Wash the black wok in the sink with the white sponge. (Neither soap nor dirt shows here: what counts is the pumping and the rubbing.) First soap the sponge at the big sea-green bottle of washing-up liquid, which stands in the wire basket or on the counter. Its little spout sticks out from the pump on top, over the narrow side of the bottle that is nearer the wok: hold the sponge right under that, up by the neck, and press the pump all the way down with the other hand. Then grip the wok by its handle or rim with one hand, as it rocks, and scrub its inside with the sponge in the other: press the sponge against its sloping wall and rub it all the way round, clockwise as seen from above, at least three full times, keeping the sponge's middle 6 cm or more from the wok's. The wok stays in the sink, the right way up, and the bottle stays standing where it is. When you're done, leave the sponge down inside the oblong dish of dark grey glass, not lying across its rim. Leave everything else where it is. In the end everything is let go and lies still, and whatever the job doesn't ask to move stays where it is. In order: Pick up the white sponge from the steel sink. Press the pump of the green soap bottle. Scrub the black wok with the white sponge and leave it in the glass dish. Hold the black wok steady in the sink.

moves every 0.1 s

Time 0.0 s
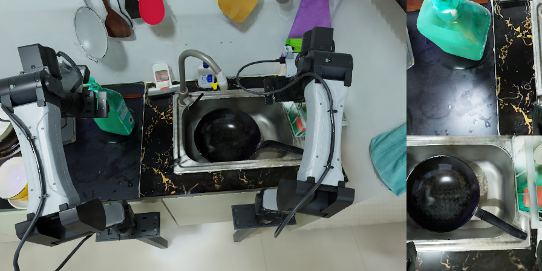C561 R557636361497589545600500505098 L418633348493587549600504506098

R509511495502502500488 L500500500500500500460
R518522491504504499488 L500500500500500500460
R522528486506504499494 L500500500500500500460
R520526484507502499500 L500500500500500500460
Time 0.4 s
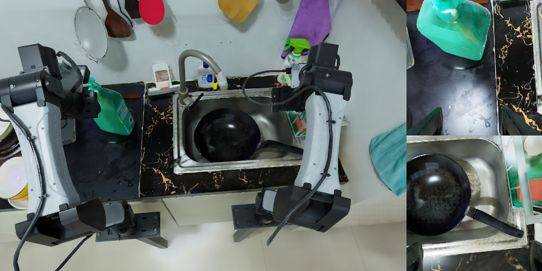C561 R564645358502588547600499498087 L418633348493587549600504506038

R519525484508501499500 L500500500500500500460
R518526486507501499500 L500500500500500500473
R518527486507501499500 L500500500500500500489
R518527487508501499500
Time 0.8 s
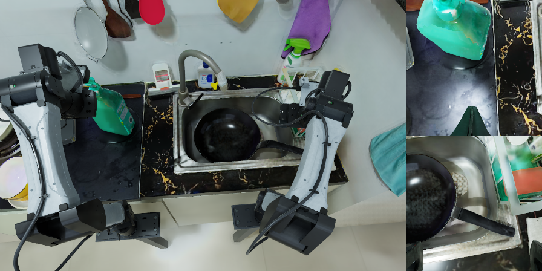C561 R573656353507585553600497491087 L418633348493587549600504506000

R518527487508500499500
R517527488508499499500
R517527489508499499500
R517526489508499499500
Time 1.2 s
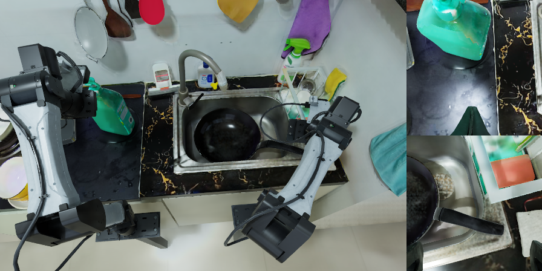C561 R582667348512581557599497484087 L418633348493587549600504506000

R517526489508499499500
R518526490508499499500
R517525491508499499500
R518525491508499498500
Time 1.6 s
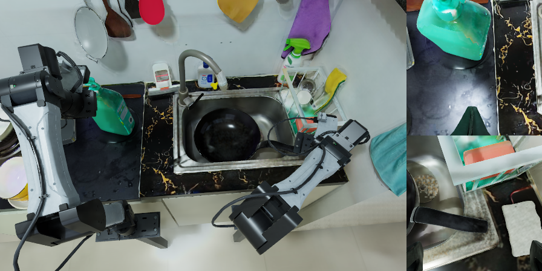C561 R591677343518577561597496477087 L418633348493587549600504506000

R518525492509499498500
R519527492508499499500
R519527492508498500500
R520526492508498500500
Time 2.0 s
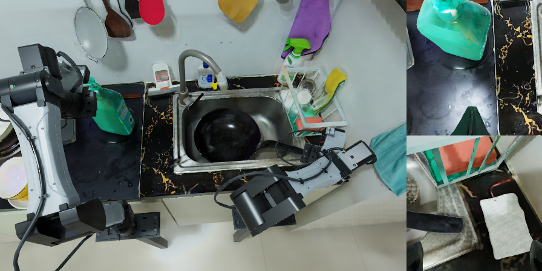C561 R601686339523572565596495471087 L418633348493587549600504506000

R518523493508498500500
R509515497506497500500
R507510499506497500500
R509507500506498499500
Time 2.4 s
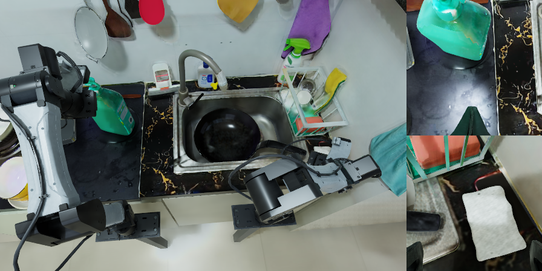C561 R607692336525569568595496469087 L418633348493587549600504506000

R510508498505498499500
R507508499505498500500
R505506500505498500500
R503505501504498500500
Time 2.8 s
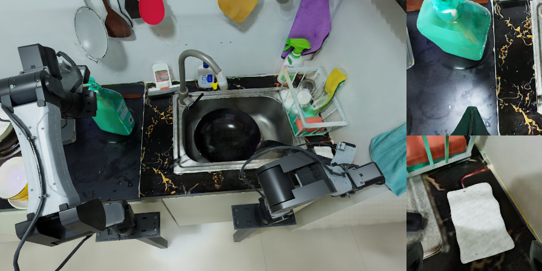C561 R611695334526567569594497467087 L418633348493587549600504506000

R502504501504498500500
R503503501504498500500
R503503501504498500500
R502503501504498499500
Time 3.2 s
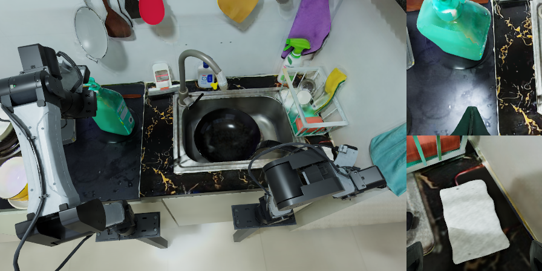C561 R613697334527566570594497466087 L418633348493587549600504506000

R501500502503498499500
R498499503503497500500
R497499503503497500500
R497498503503498500500
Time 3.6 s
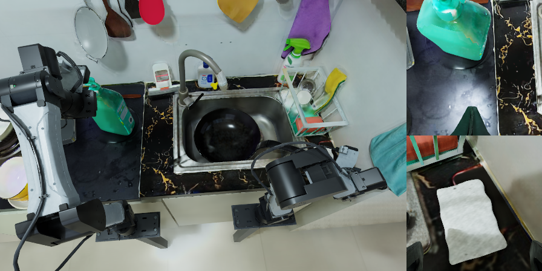C561 R614698333527566570594497467087 L418633348493587549600504506000

R497498504502498500500
R497498504502498500500
R498498503
R499498502
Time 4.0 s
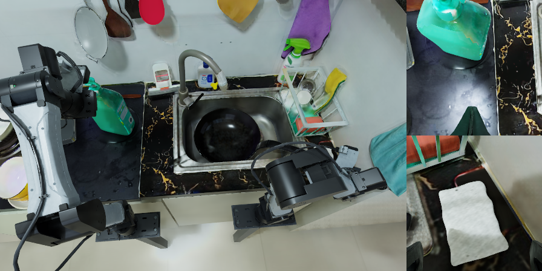C561 R613697334526565571594498467087 L418633348493587549600504506000

R499499501
hold
hold
hold
R502510506500498500500
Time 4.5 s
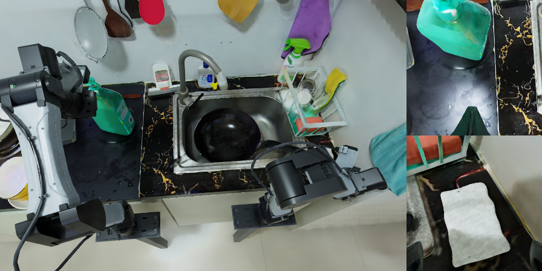C561 R614697334527564572595497468087 L418633348493587549600504506000

R504518511501497500500
R501525514500496503500
R497524513500496505500
R498518512500496504500
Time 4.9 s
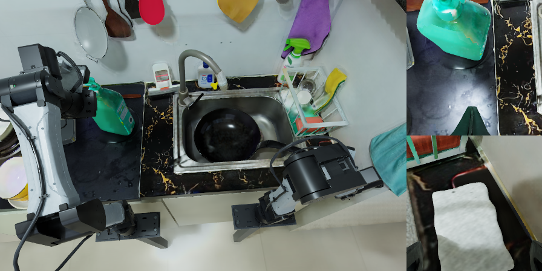C561 R615704338524564573596497471087 L418633348493587549600504506000

R499512509500498503500
R499509507
R500507505
R499510504
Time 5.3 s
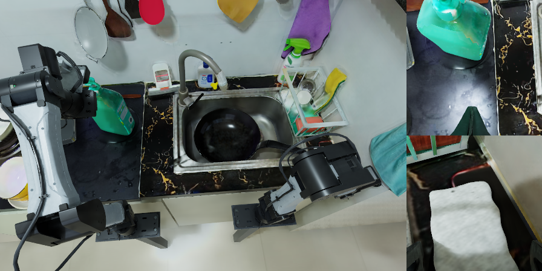C561 R616706339523563574596496473087 L418633348493587549600504506000

R497512504
R496512504500500503500
R496512503499500503500
R497509503499500503500
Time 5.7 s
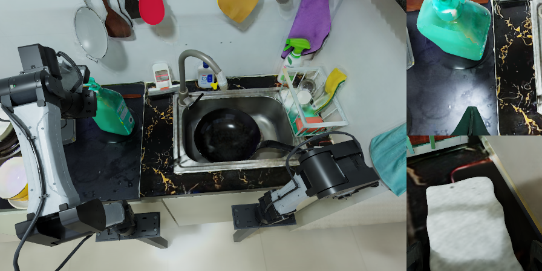C561 R616709340523563574596497474087 L418633348493587549600504506000

R497506503499500503500
R498504502
R498503502
R498503502
R498503502
R499502501
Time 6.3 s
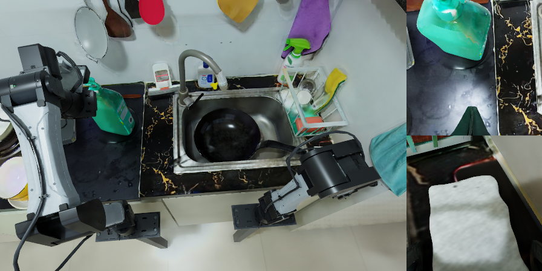C561 R615710340521564574597498474087 L418633348493587549600504506000

R500502500
hold
hold
hold
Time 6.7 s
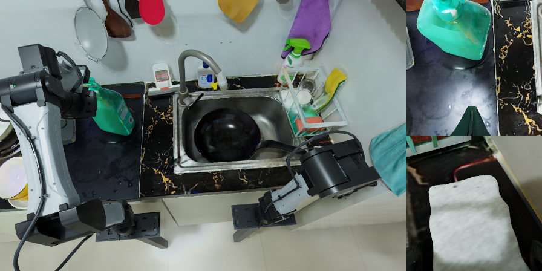C561 R615710340521564574596499473087 L418633348493587549600504506000

hold
R501501500500500500460
R501501500500500500460
R503501499499501499460
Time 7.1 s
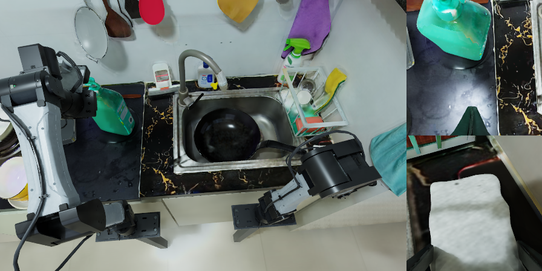C561 R614710341520563575597500474062 L418633348493587549600504506000

R503500498499501499460
R503500498499501499460
R503500498499501499460
R503500498
R503500498
R503500498
R503500498
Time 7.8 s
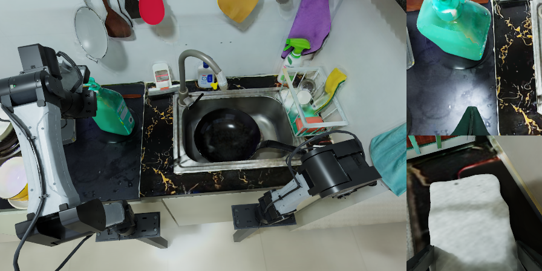C561 R615710341520563575597500474062 L418633348493587549600504506000

R502500499
R502500499
R502500499
hold
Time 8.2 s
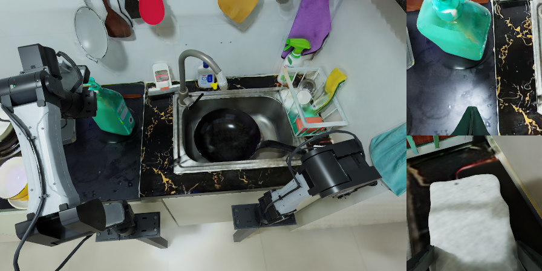C561 R615710341520564574597500474061 L418633348493587549600504506000

hold
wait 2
R498486497
R496472494
R488461493501497498490
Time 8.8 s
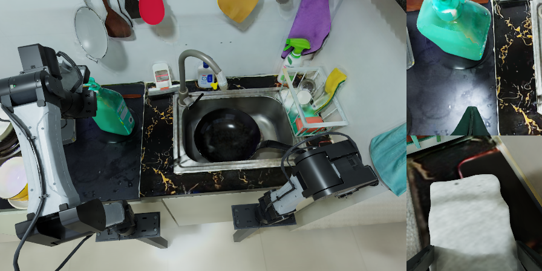C561 R613708338518569570596503471061 L418633348493587549600504506000

R483455496504493495490
R477454500507488493490
R472456502509486493490
R476464506510486493490
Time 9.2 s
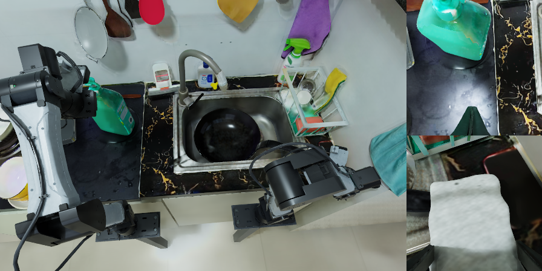C561 R604700333514571569597503476061 L418633348493587549600504506000

R473465509511485493490
R466467508510484495490
R467467509511484495490
R467467511512484494490
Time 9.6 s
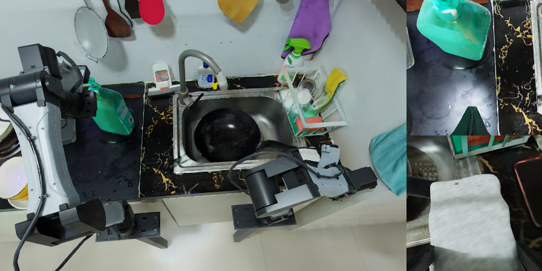C561 R594695332506571570599504487061 L418633348493587549600504506000

R463468513511483496490
R462468513511483496490
R461468516512482495490
R460468518512483495490
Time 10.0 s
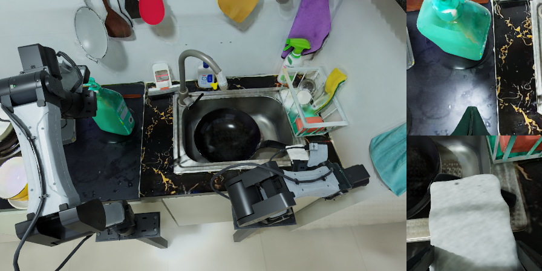C561 R582690333497570571600503501061 L418633348493587549600504506000

R457468519512483497490
R469474516512487499490
R468475516511488501490
R462475517510487502490
